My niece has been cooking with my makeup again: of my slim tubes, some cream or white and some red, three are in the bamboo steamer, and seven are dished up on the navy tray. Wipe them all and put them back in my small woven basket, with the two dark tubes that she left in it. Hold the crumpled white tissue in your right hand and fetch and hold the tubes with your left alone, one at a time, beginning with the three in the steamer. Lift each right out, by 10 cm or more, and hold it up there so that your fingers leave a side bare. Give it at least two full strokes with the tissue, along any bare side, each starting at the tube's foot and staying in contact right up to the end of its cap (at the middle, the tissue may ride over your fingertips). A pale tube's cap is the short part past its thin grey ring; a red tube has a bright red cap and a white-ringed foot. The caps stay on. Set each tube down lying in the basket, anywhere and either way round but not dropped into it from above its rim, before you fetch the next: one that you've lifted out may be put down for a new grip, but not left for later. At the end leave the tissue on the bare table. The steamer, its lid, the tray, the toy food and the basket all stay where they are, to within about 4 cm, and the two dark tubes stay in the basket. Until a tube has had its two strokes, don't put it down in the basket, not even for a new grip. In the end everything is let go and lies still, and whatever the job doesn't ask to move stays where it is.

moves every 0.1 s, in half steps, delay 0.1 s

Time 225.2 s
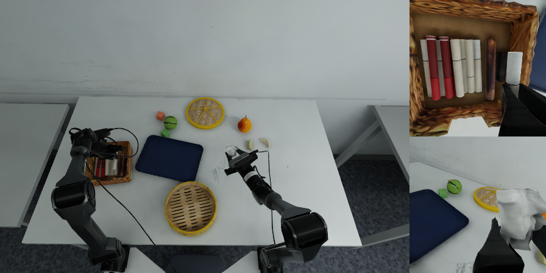C557 R529718374459525588588485545042 L399739376515598515597482514014

L477556519506500506490
L487550511504500505490
L491530510
L495522510
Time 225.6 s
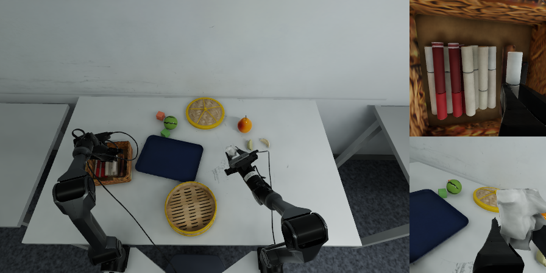C557 R529718374459525588588485545042 L397747377513598516598484515014

L499520509
L501522508
L501520508
L501518508
